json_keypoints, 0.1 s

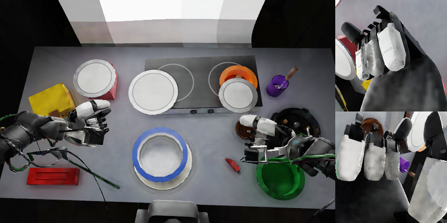R 393 -204 155, 87 49 -3, -10 24 97, 22, tips 44 96 66, 46 47 71, 26 75 5, 39 74 -10, 51 73 -28. L 440 212 144, 81 -56 -16, -13 9 -99, 22, tips 19 -96 76, 19 -47 77, 18 -73 13, 35 -73 3, 51 -72 -7. Camera 150 -8 870, 36 4 -93, 2 -100 -4
{"right": {"points": [288.8, -262.8, 158.4, 395.5, -209.2, 134.3, 391.4, -199.1, 174.8], "thumb": [44.0, 96.1, 65.8], "index": [46.3, 47.2, 71.4], "middle": [25.7, 74.6, 4.9], "ring": [39.1, 74.2, -9.8], "little": [51.5, 73.0, -27.9]}, "left": {"points": [342.4, 279.9, 163.0, 437.1, 214.2, 123.5, 442.5, 210.5, 165.2], "thumb": [19.3, -96.1, 76.2], "index": [19.4, -47.2, 76.8], "middle": [17.6, -73.0, 13.3], "ring": [34.6, -72.6, 2.8], "little": [51.2, -71.7, -7.2]}}

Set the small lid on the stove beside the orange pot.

{"right": {"points": [288.1, -250.4, 148.1, 399.7, -209.6, 118.5, 398.2, -200.0, 166.3]}, "left": {"points": [342.3, 279.7, 163.1, 436.6, 214.2, 120.5, 442.9, 210.1, 168.3], "thumb": [19.4, -95.3, 76.0], "index": [19.4, -47.8, 76.6], "middle": [17.5, -73.0, 13.2]}}
